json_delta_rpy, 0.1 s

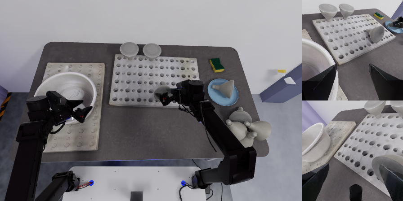R 404 -122 195, 50 73 -47, 55 -69 -47, 90. L 309 229 239, 61 -61 -50, -57 -78 25, 60. Camera 2 -2 925, 44 -7 -90, -2 -100 7

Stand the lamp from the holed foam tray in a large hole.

{"right": {"position": {"x": 0.4, "y": -8.8, "z": -2.6}, "rotation": {"roll": -0.4, "pitch": -0.9, "yaw": 1.5}, "grip": 0.99}, "left": {"position": {"x": -3.3, "y": -9.9, "z": 0.2}, "rotation": {"roll": -0.2, "pitch": -1.3, "yaw": -1.3}, "grip": 0.66}}
